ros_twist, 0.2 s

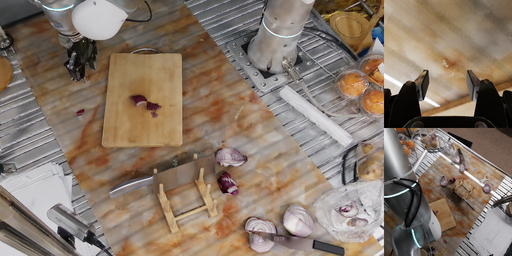R 568 -190 31, -1 0 -100, -79 -62 0, 52. Camera 642 543 999, -25 -38 -89, -88 48 4

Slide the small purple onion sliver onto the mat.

twist: {linear: {x: -0.001, y: 0.005, z: 0.052}, angular: {x: 0.01, y: 0.01, z: -0.02}}
gripper: {position: 0.051}
